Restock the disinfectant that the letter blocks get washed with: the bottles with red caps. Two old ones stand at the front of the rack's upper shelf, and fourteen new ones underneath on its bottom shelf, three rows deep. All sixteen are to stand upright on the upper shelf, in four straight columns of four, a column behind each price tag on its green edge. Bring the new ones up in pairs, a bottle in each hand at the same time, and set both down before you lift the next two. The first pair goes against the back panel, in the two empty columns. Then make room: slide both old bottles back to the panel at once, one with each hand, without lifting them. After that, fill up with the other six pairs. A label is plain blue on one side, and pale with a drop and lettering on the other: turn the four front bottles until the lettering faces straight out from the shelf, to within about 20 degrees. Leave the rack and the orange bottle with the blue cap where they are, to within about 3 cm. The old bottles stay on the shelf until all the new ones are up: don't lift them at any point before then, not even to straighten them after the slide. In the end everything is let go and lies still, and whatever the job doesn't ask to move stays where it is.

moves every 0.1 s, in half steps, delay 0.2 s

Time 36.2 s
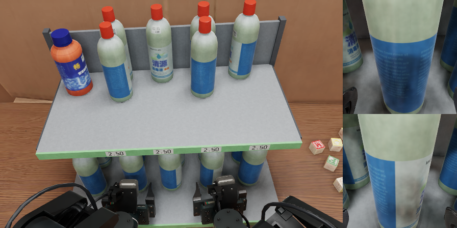C548 R518678348485520597599500516086 L464677348503519598600501497086

R494502542500498500495 L500506542498502502495
R493502522 L501506522
R494504508 L502508508
R496504500 L504510500
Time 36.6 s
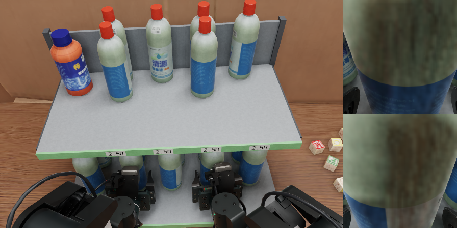C548 R517678356485519597599500515082 L463677356503518598600500497082

L502508500
L502506500
L502506498
L502504498
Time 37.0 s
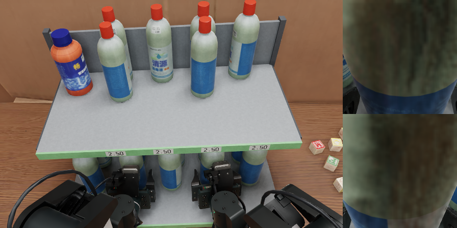C548 R517678356484519597599500516082 L464677356503519598600501496082

hold
hold
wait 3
R500500500500500500460 L502500500500500500460
R500500500500500500460 L500500500500500500460
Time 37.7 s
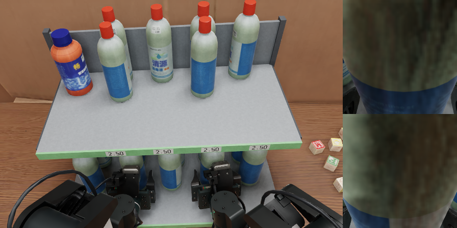C548 R517678356484520597599500516071 L464678356503520598600501496071

R500500500498500500460 L500500500500500500460
R498500500498500500460 L500500500500500500460
R498500500500500500460 L500500500500500500460
R500500498500500500460 L500500500500500500460
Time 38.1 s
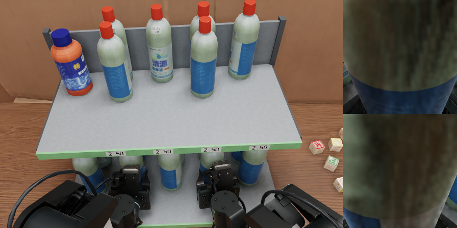C548 R517678356485520597599499516057 L464678356503520598600501496058

R500460504506504506490 L496462506508496496490
R500422508515506511490 L492426510516490493490
R509428478515510511490 L497432478516484491490
R518436449517516513490 L502440448518480489490
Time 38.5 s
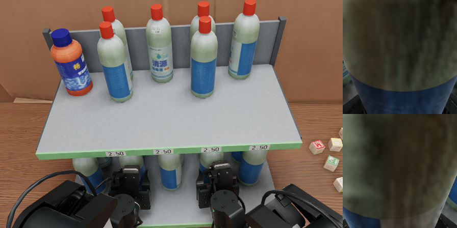C548 R517678356485522596599499516057 L464678356503522598600502496058

R528440419517520513490 L508448416518478489490
R528442405517522513490 L512448403519478487490
R530430403517520513490 L512434403517478485490
R534418406517522515490 L510422409515478483490
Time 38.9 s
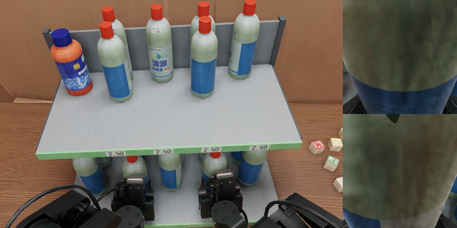C548 R519678342489523597599498512057 L469678341500522597600505499058

R534390422517520517490 L509388428519482481490
R533370438519518519490 L507366442523484477490
R534348454521516521490 L504350458521486477490
R532342462523516523490 L505342468521488475490
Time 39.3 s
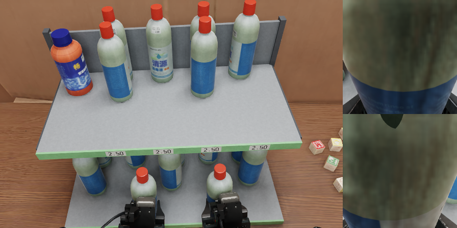C548 R521671330491525596599495510057 L474670329500524597600507498058

R533330468521512521490 L509316482523490473490
R531316477521510521490 L518288491525494469490
R526284489525506527490 L518270497523496469490
R522260499529504531490 L514266501521500471490
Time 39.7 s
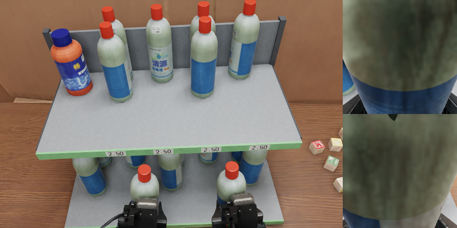C548 R527654322493528596599491509057 L477649322503525597599510495058

R522256509527500529490 L513268515521504471490
R529264517525498523490 L513272525519508473490
R528280537525494519490 L514292547517512477490
R524292553525492517490 L513314569517510481490
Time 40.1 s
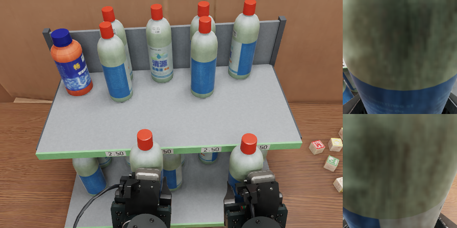C548 R530629323492525597599496509057 L481623324508522597599505491058

R522326585525492513490 L514364595515510487490
R517360609522492509490 L515398611516512491490
R514400629520494505490 L514426625516512491490
R512416640522494505490 L514432631518510491490
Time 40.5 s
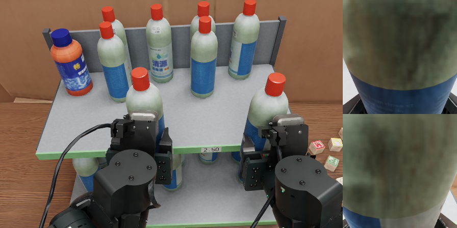C548 R536608338492521597600500508057 L482606340510520597599502489058

R511420644524494507490 L512432634520510489490
R513418646526496507490 L508428636522508489490
R506412638526498507490 L504422634522504489490
R504406632528498505490 L502414630524502489490
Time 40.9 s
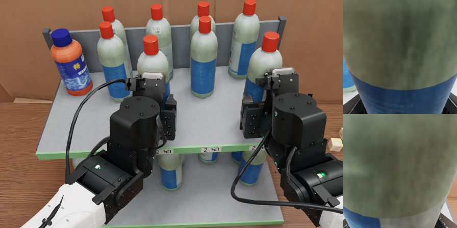C548 R539611368493523597600500507057 L484610368512522597599503487058

R501418598530500505490 L501426600526500489490
R503432568530500505490 L495440570525500487490
R503458532522500503490 L494464534520500491490
R505472516518502503490 L495480518514500493490
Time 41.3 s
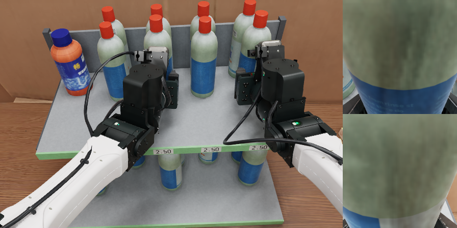C548 R539614385493523597600500507057 L485613384511522597599502488058

R500484504512502501490 L498488506510500496490
R496508500504500500490 L502512500502500498490
R498506498502502500522 L500508500502500500522
R498506498502502500522 L500508500502498500522
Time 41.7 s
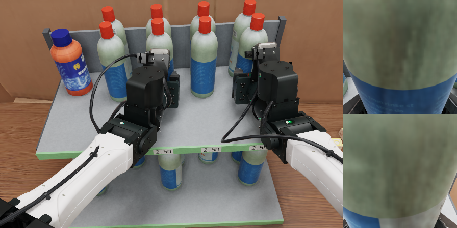C548 R539616387492521597600500508057 L486616387512520597599502487058

R500506498502502500519 L500506500502498500519
R500506498 L498512498
R500508498 L498512500
R500508498 L498514498
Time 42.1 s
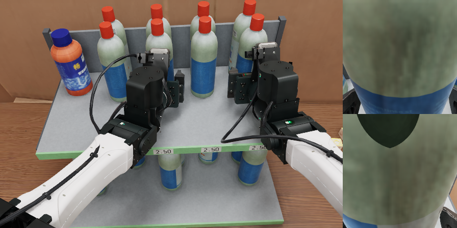C548 R539616388492521598600500508078 L486615387512519597599501487079

R504510498 L500512498
R504510498 L500508500
R502504498
hold
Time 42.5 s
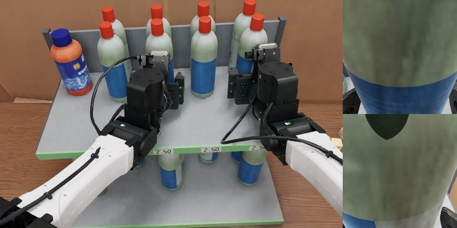C548 R539617387493520598600500507078 L486617387512520597599501487079

hold
hold
hold
hold
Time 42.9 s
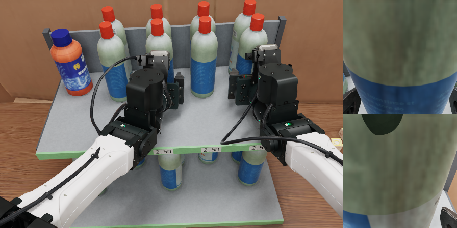C548 R540617387494521598600500506078 L485617387512519597599501488079

R503498472 L493502472500498500500
R505498446502502500500 L485500445500496500500
R510490403 L477496401500490498500
R510468375508504502500 L476462369508486496500
R515464355510506502500 L477448347514480491500
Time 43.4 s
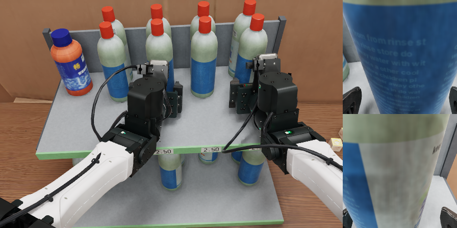C548 R541622378495524597600499506078 L484624378508525596599505490079

R517474349510508504500 L473458341516476489500
R517498351508510504500 L475486341512474491500
R519514353506510504500 L477504345510472492500
R516536369504508502500 L484524363510476492500
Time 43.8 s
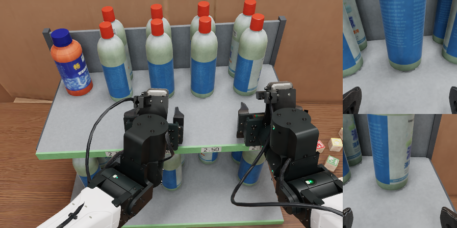C548 R542621352496519598600499504078 L484621351503520598600504496079

R515550385504506502500 L488540378508480492500
R509578428502502502506 L494570420504486494506
R504596460500498502506 L502588450502494494506
R502622496496496502505 L503614488500498494505
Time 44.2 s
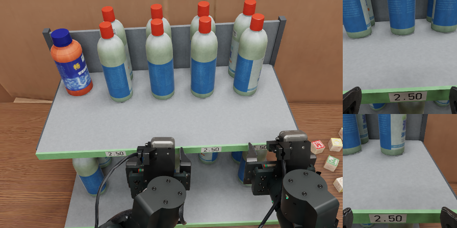C548 R543628335497516599600499504081 L486630334500518598600504500082

R499638516494494500500 L510640510496504500500
R497646532490492498500 L511646526492506504500
R500648536484492497500 L511642532488510507500
R502640538484490497500 L506628540490512506500
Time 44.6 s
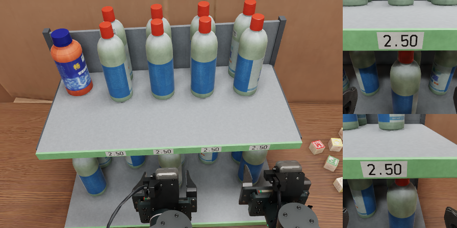C548 R543648336496513599600501504086 L488649334499515599600500501086

R502632540486490497500 L506624542492512504500
R504622536488492495500 L502612538492510506500
R505610532490494496500 L500600534492508506500
R501564522494496496500 L503556524496506502500
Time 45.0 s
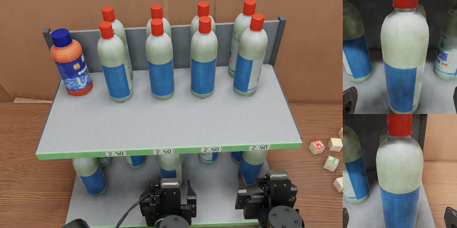C548 R545669343495517598600501505086 L488670341501518598600501499086

R497526518 L507522516
R493492518504496502500 L513494511502506496500
R493488518504496502500 L513488511502504496500
R493490518504496502500 L511490512
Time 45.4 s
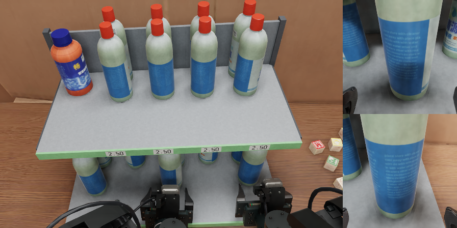C548 R546678343495522597600499505086 L487679342502520598600504498086

R497494514 L509488512
R498500506 L506492510
R500502502 L504494506
R500504500 L504494504
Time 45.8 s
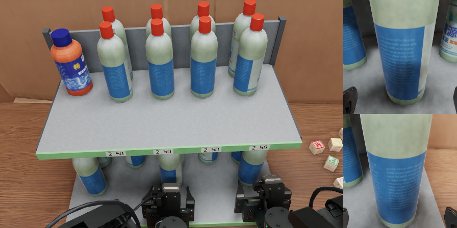C548 R545676346494520598600500507086 L488678343503520598600502497086

L502494502
L500494500
L498494500
L500494500
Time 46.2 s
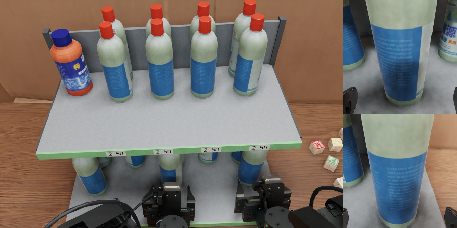C548 R545677346493520598600500507086 L488678344503520598600502496086

L500494500
L500494500
L500494500
hold
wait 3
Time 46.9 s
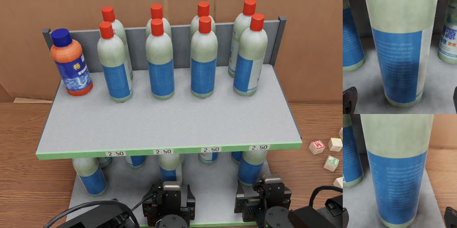C548 R545677346493520598600500507086 L488677344503520598600502496086

R497506518 L503504516500502500500
R496510534 L508508534500504500500
R494508550 L508508552
R495504556 L507520558496504502500
R496498552502498500496 L502530550494502506495
R496496544502498500495 L500530542494502506495
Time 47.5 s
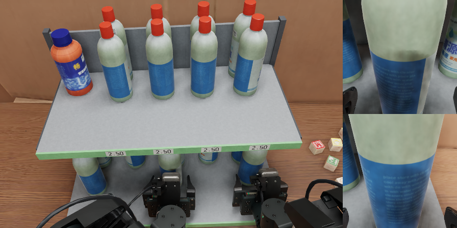C548 R545679353494521598600500506086 L489674351503517599600499497086

R497498524 L501530524494502506500
R496500510 L502530510494502506500
L504532500492502506500
L502532500492502504500
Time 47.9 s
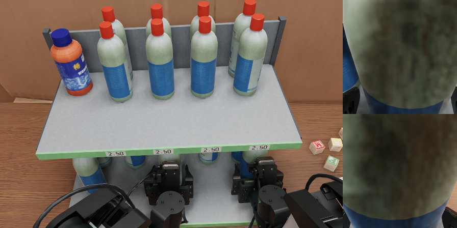C548 R544678359494520598600500507082 L488674357502517599600499498082

L502530500494502504500
L502526500496502504500
L502522498
L500510500
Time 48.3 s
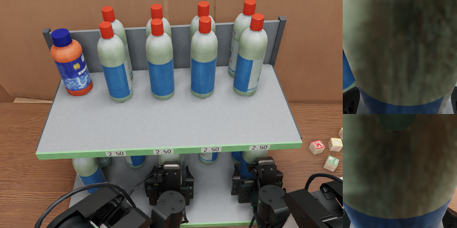C548 R544679359493521598600500507082 L488677357503519598600501497082

hold
hold
hold
hold
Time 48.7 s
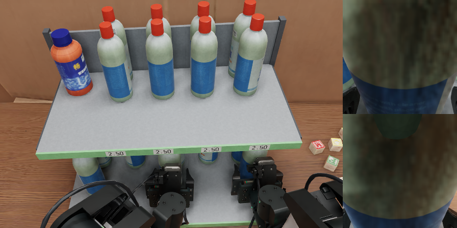C548 R544679359493521598600500507082 L489678357503520598600502497082

hold
hold
R500498500500500500460 L500500500500500498460
R500498500500500500460 L500500500500500498460
R500498500500500500460 L500500500500500498460
